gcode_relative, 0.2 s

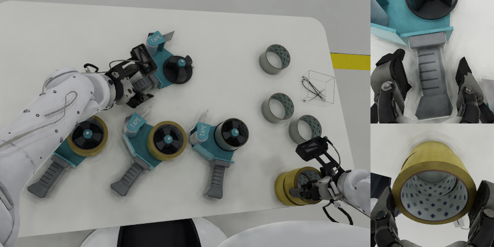R 195 -315 80, 13 5 -99, 34 -94 0, 100. L 476 97 24, 37 -67 -64, -88 -47 -1, 63. Camera 161 205 848, 24 -25 -94, -6 -97 24

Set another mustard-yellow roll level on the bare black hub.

T1 G91 G1 X-0.1 Y-0.3 Z0.3 A0.0 B0.0 C0.0 S60.1
T2 G91 G1 X0.0 Y0.0 Z0.0 A0.0 B0.0 C0.0 S63.7
